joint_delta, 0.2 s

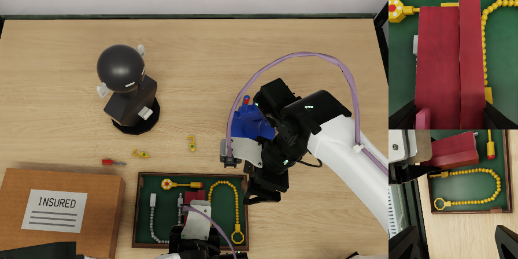R joints 27 89 74 -78 -27 -52, 195 -120 165, -24 38 -89, 94 -13 -31, 70. L joints -84 105 61 -41 -34 -81, 123 -8 43, 57 -2 -82, -5 -100 -1, 47. Camera 6 -1 871, 40 -1 -92, -1 -100 1

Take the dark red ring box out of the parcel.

R500500500500500500499 L494429500484468572490
